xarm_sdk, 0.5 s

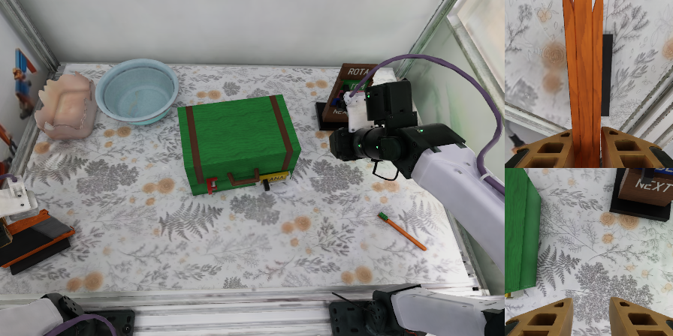R 353 -246 167, 57 9 -82, 17 -99 1, 24. L 170 440 128, 1 -4 -100, -86 -51 1, 14. Camera -5 1 702, 48 -7 -88, -4 -100 6
right.set_servo_cartesian([352.8, -246.3, 166.8, 179.4, -35.2, 10.2])
right.set_gripper_position(215)
left.set_servo_cartesian([169.8, 440.3, 127.8, 179.5, -2.2, -59.6])
left.set_gripper_position(131)

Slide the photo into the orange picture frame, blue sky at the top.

right.set_gripper_position(218)
left.set_servo_cartesian([170.1, 439.7, 127.8, 179.5, -2.2, -59.7])
left.set_gripper_position(400)
